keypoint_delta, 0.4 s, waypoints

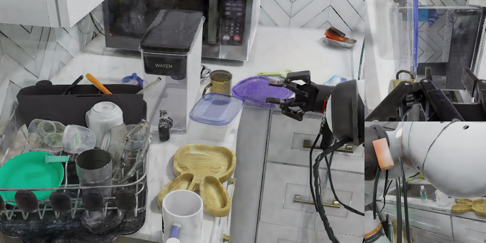R 234 570 1072, -96 -1 28, 1 -100 0, 46. Camera 689, 0 53 85, 100 0 0

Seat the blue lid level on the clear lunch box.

R499500503501497501501506501
